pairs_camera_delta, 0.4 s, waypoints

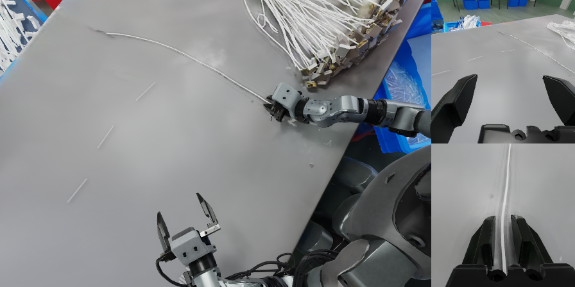R 154 -121 800, -65 -28 71, 48 -87 10, 17. L -72 130 560, -41 -80 45, 90 -43 5, 82. Camera 773, 0 -21 -98

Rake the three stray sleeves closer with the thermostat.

R: position x=+1 y=-5 z=+1 rotation rx=+14.5 ry=+3.3 rz=+0.4 grip=-2 | L: position x=+0 y=+0 z=+0
